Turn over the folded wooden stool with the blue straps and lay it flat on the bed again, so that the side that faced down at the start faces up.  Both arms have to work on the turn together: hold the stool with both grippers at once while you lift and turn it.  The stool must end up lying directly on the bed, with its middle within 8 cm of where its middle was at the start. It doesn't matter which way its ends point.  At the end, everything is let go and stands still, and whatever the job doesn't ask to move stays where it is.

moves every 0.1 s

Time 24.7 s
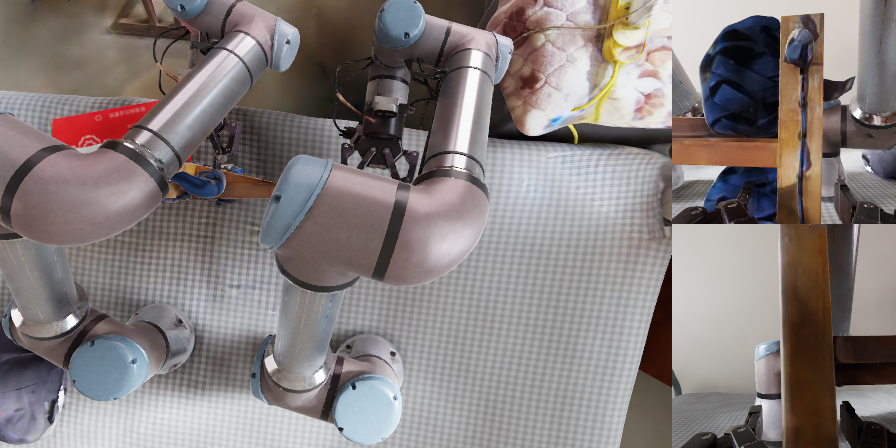C594 R503708255487492401401502512065 L421710268488502401401502513065

hold
hold
hold
hold
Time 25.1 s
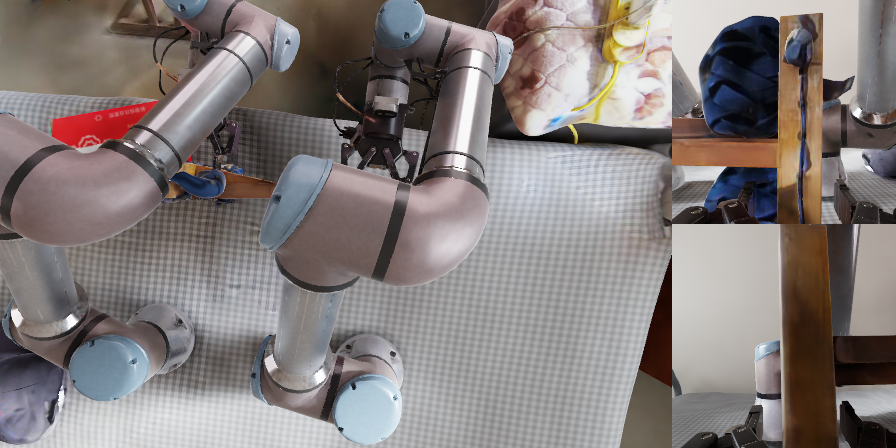C594 R503708255487492401401502512065 L421710268488502401401503513065

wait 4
R501498505 L500499506
R501496511 L501499512
R502494516502500500500 L502498517502500500500
R502493520503500500500 L502497521503500500500
R502493522509500499500 L501495522508500499500
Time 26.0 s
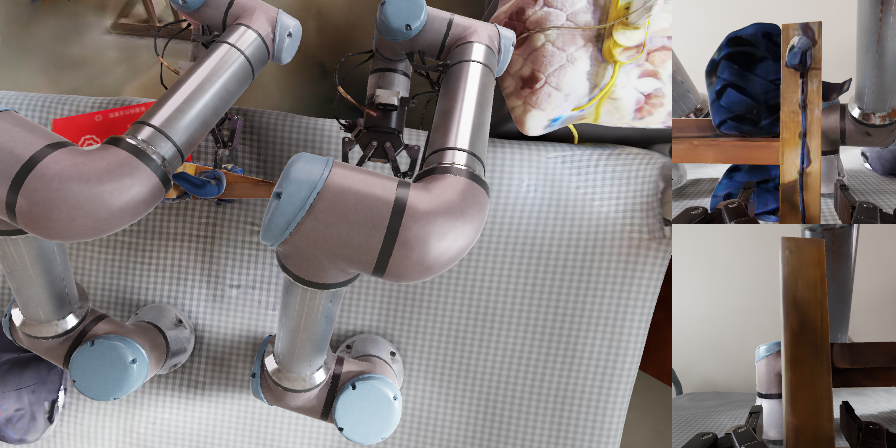C594 R504707258487493401401502513065 L422709272487503401401503513065

R502493522514500499500 L501493521513500499500
R502493522521500498500 L501490518520499498500
R502491521526499497500 L500486515525499497500
R502489519530499496500 L500483511528499497500
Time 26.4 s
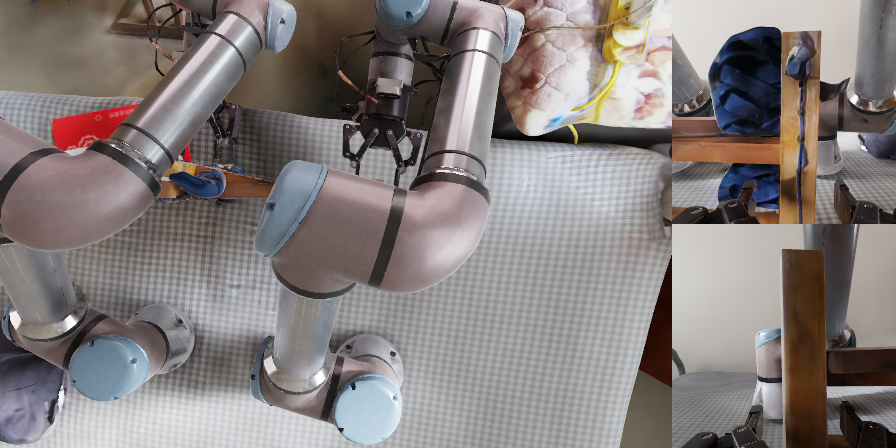C594 R504705263487508401401502513065 L422707276488518402401502513065

R502487518532499496500 L499482508530499496500
R502484514533499496500 L499481505531499496500
R501482510533499496500 L499480503532499496500
R500481506533499496500 L499480502532499496500
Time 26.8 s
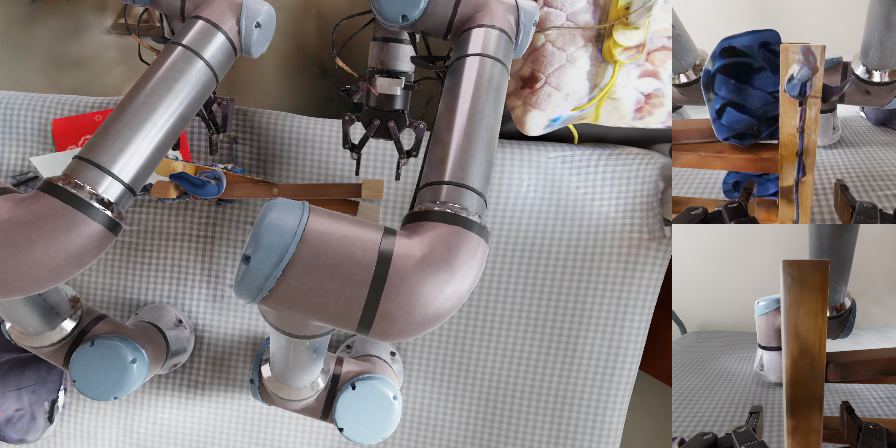C594 R505702267489535407401502513065 L422703277489542410401502513065

R500480504533499496500 L499480501532499496500
R500480502533499496500 L499480501532499496500
R500480502533499496500 L499480501531499496500
R500479501534500495500 L499479501531499496500
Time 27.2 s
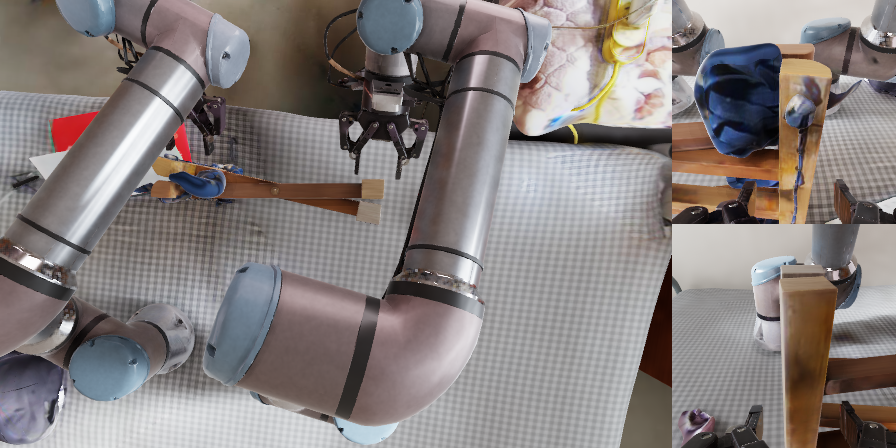C594 R504697267491559420401502513065 L422698278492565424401502513065

R500479501534500495500 L499479501531499496500
R500479501534500495500 L499479501532499496500
R500479501534499496500 L499479501532499496500
R500479501533499496500 L500479501532499496500
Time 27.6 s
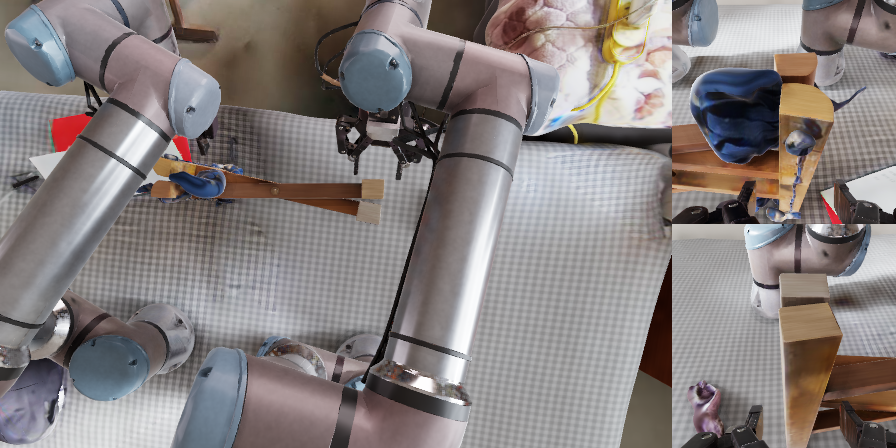C594 R504692268494579440401502513065 L422694278495582444401502513065

R500478502533499496500 L500479501532499496500
R500478501533499496500 L499479501532499496500
R500478501533499496500 L499479501532499496500
R500478501533499495500 L499479501532499496500
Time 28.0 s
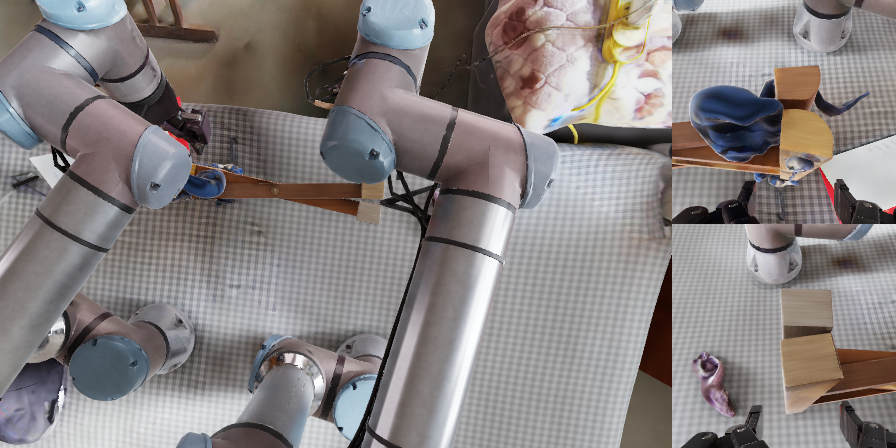C594 R504687268497593463401502513065 L422689278498595468401502513065

R500478501534499495500 L499479501532499495500
R499478501534499495500 L499478501531499495500
R499478500534499495500 L499478501531499495500
R499478500533499496500 L499478500531499496500
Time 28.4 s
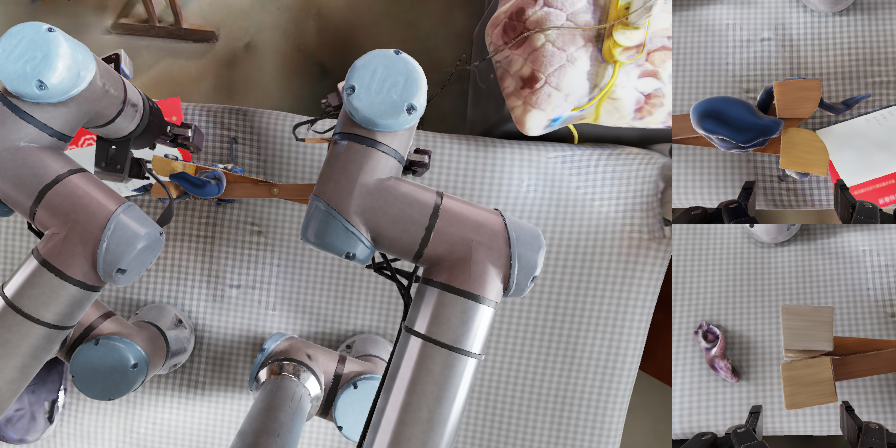C594 R504682268501600491401502513065 L422684279501600493401502513065

R499477499533499496500 L499478500532499496500
R500477499533499496500 L499478499532499496500
R500477498533499495500 L499478499532499495500
R500477498533499495500 L498478498532499495500
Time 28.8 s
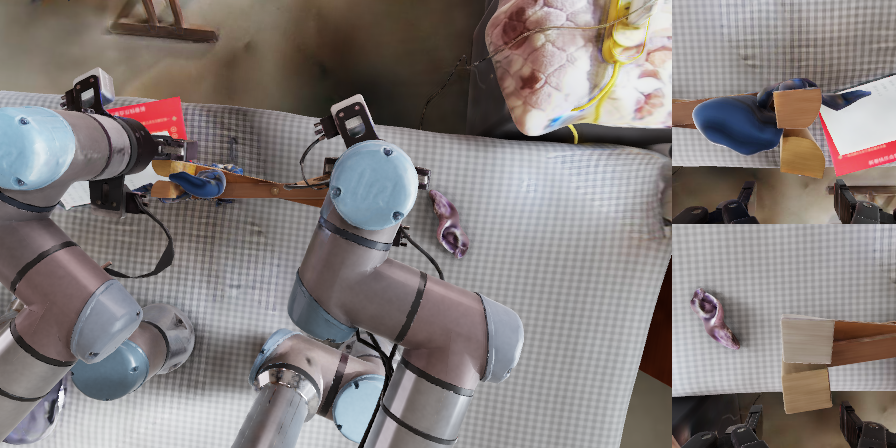C594 R504676268504598518401502513065 L422678278505598520401502513065

R499477497533499495500 L498478498531499495500
R499477497530499496500 L498477497528499496500
R499476496527499496500 L498477497526499496500
R499478496520500497500 L498479497519499497500
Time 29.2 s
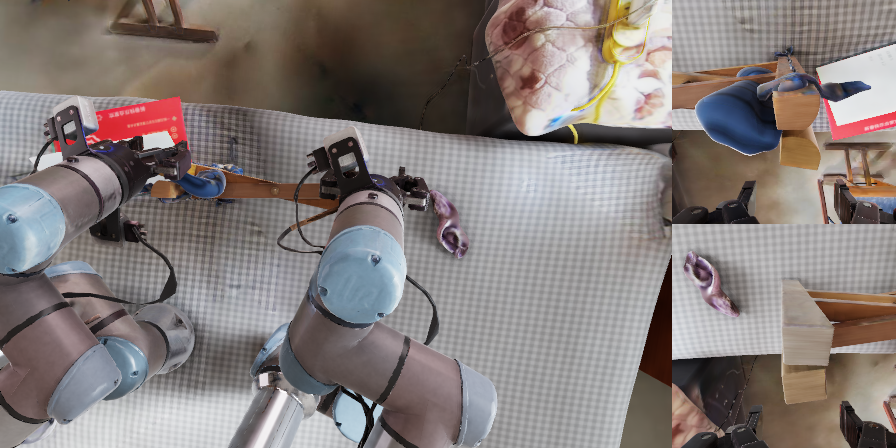C594 R504671267507590543401502513065 L421673278508590543401502513065

R499481496514500498500 L499481497514499498500
R499486497509500499500 L499487497508499498500
R499491498505500499500 L499491498505499499500
R500495499 L499496499
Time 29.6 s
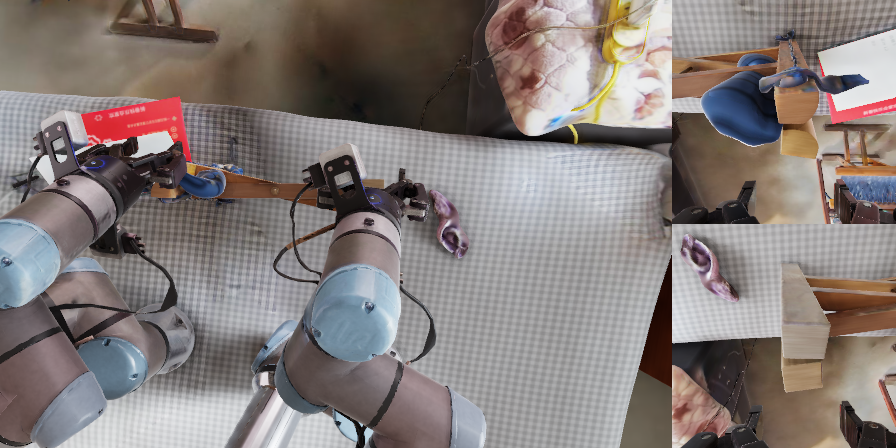C594 R504667267508586551401502513065 L421669277509586551401502513065

R500498499 L499498499
hold
hold
hold
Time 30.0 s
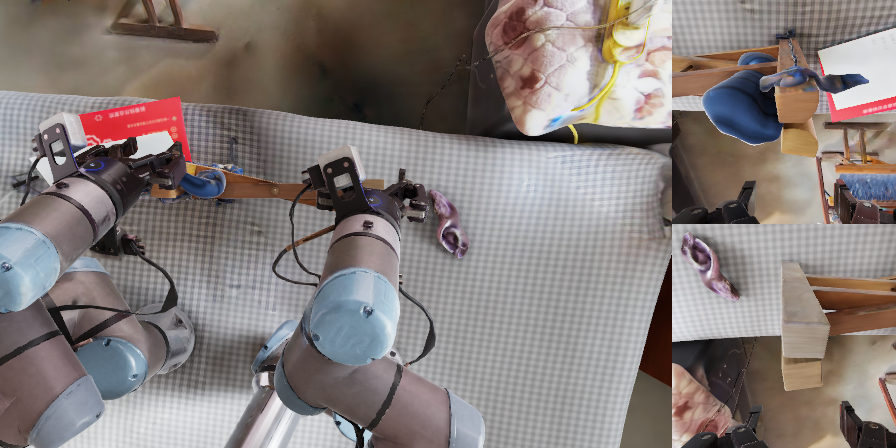C594 R504667267509585551401502513065 L421669277509585552401502513065

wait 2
R499501495 L498502495
R498502491 L498503489
R497503487 L498504484
R496504484501499500500 L498505480
R496505483 L498506478
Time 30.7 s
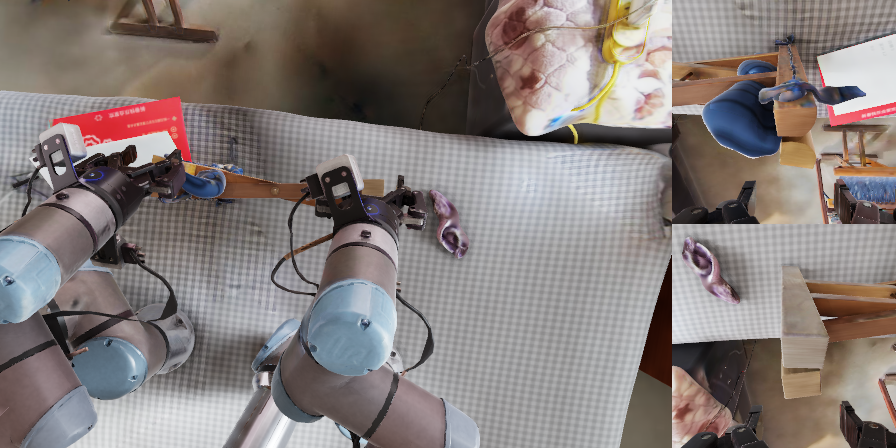C594 R503667264509585552401502513065 L421670274508585552401502512065

R496506483 L498506478501500499500
R496508483 L498506477
R496509483 L498506477
R497511484500500499495 L498506477501499499495
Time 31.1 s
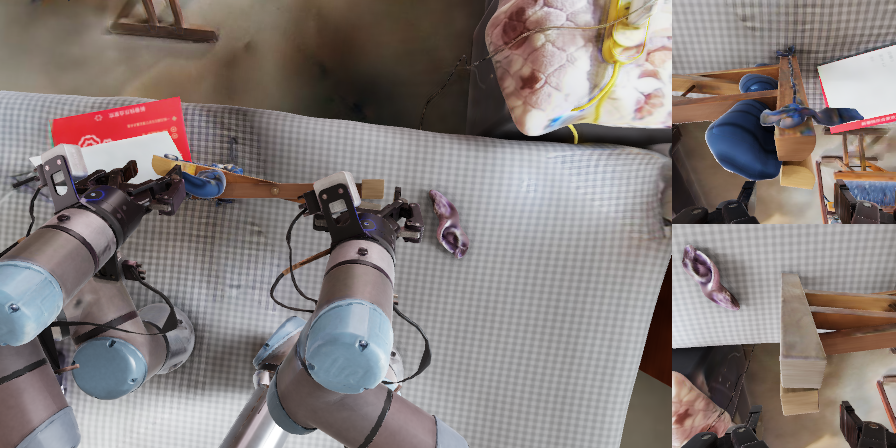C594 R502669260509585553401502512065 L420671268509585552401503512065

R498513486500500499495 L498506477500499500495
R499515488500500499494 L498508479500499500494
R499516491 L498511481
R499517493500500500495 L499515486500500500495
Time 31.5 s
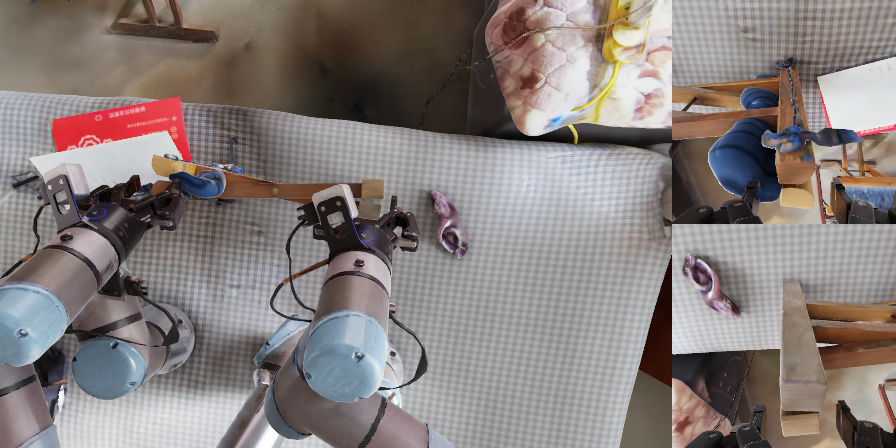C594 R502672257509585553401503512059 L420673263509585553401503512060

R500517496 L499517490
R500514497 L500515494
R500513499 L500515497
R500513499 L500515499
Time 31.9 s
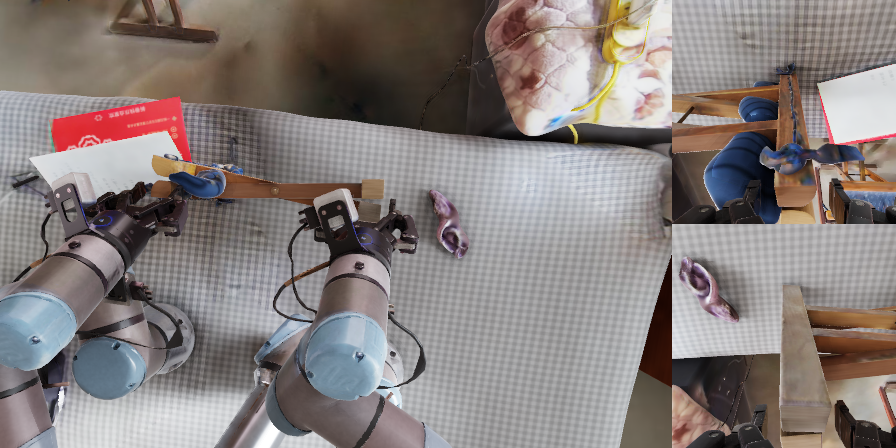C594 R502676256509584553401503512057 L419677261509585553401503512058

R500512500 L501515501
R500509500 L501511501
R500509500500500500495 L501510502500500500495
R500508500500500500495 L500510502500500500495
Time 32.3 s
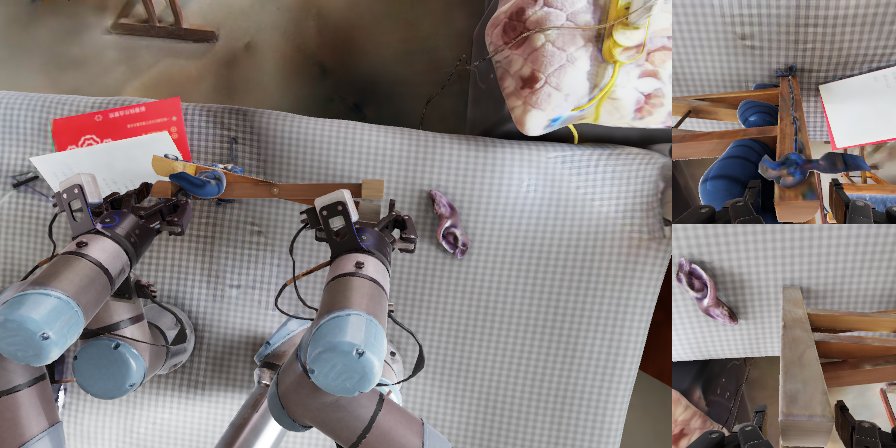C594 R502679256509584553401503512057 L420680261509585553401503512058

R500507500500500500495 L500509501500500500495
R500506500500500500490 L500508501500500500490
R501506500500500500494 L501507501500500500494
R500504500 L501504501
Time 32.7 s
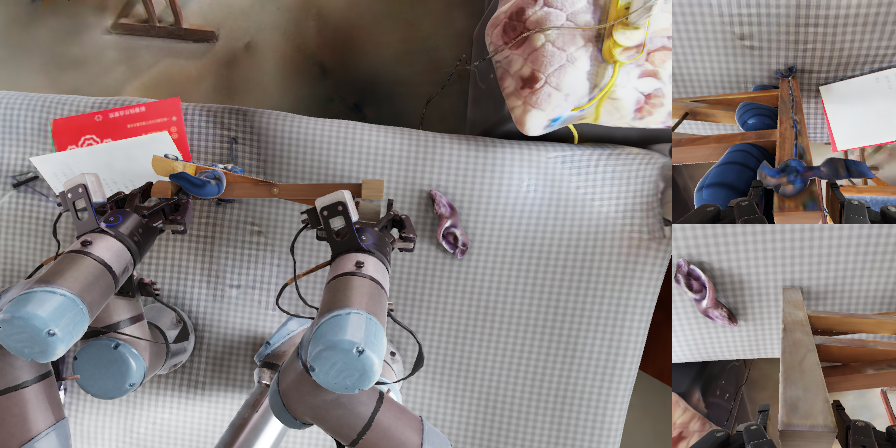C594 R502680256509584553401503512051 L420682261509585553401503512052

R500502500 L500502501
R500500500500500500464 L500501500500500500463
R500499500500500500466 L500500500500500500466
R500499500500500500465 L500499500500500500464
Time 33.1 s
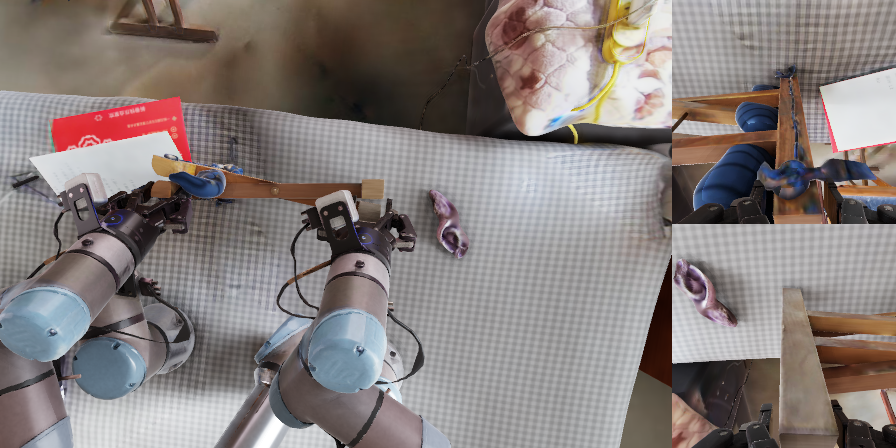C594 R502681256509584553401503512044 L420682262509584553401503512046

R500499500500500500465 L500499500500500500464
R500498500500500500474 L500499500500500500471
R501498500500500500478 L500498500500500500480
R501497500500500500478 L500497500500500500479
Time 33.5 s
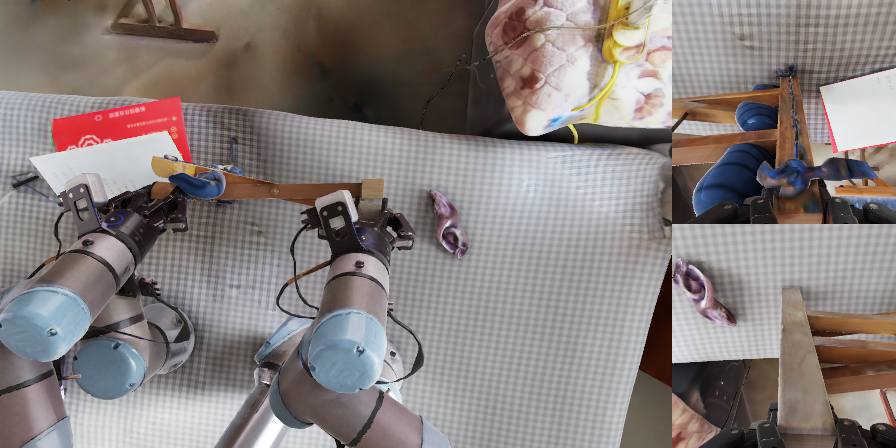C594 R502681256509584553401503512036 L420682261509585553401503512034

R501496500500500500478 L500496501500500500479
R501492500 L500492501
R501488501 L500489501
R501485501 L500486501
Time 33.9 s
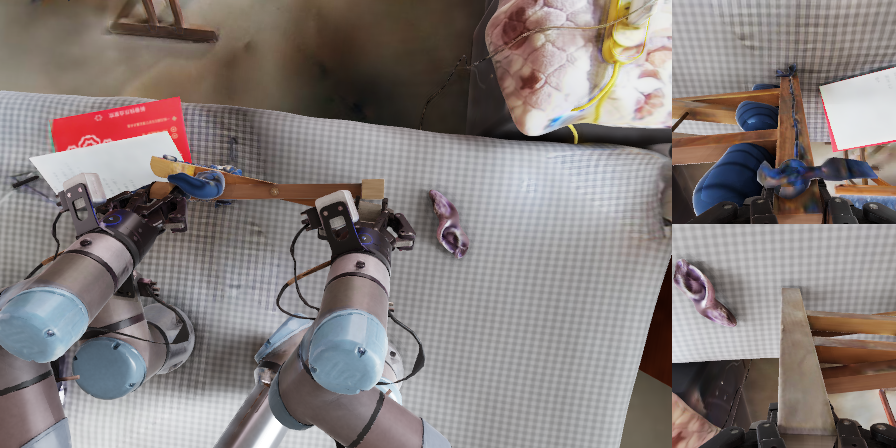C594 R502679256509585553401503512036 L420681261509585553401503512034

R501483501 L500484501
R501486501 L500487500
R501490500 L500491500
R501493500 L500494500
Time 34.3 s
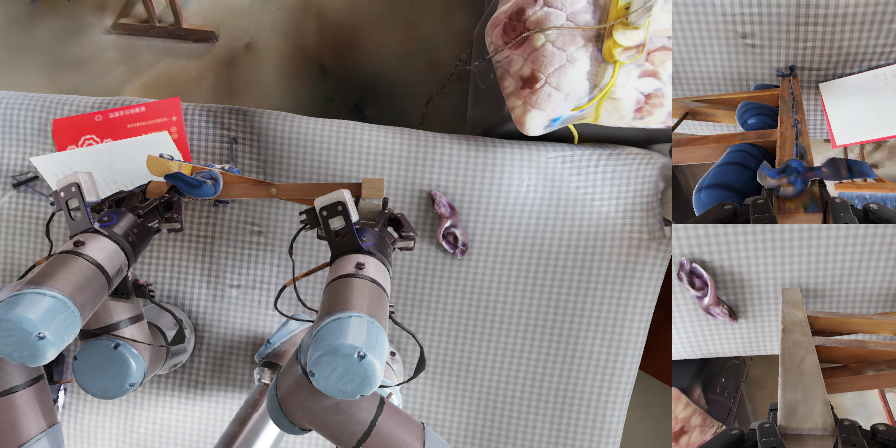C594 R502676256509585553401503512036 L420678261509585553401503512034

R501496500 L500497500
R501497500 L500498500
R501497501
R501497501
R501497501
R501498501
R501498501
R501498501
R501498501
R501498501
R501498501
R500496495493500501490 L499495496493500501490
R499494490486501502490 L498492491485500502490
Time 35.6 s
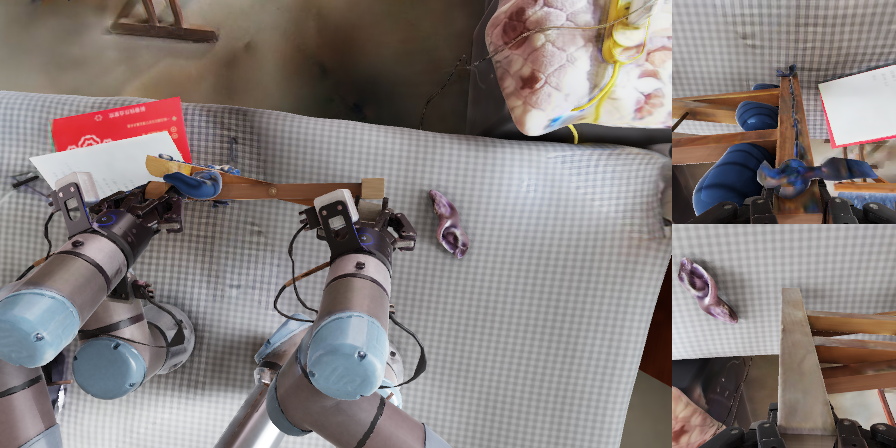C594 R502676255508585551401503512036 L420677261509585551401503512034

R498492485478501503490 L498489486478501503490
R498491482473501503490 L497487484472501503490
R498492482469501503490 L498489484469501504490
R498494482468501503490 L498491485468501504490
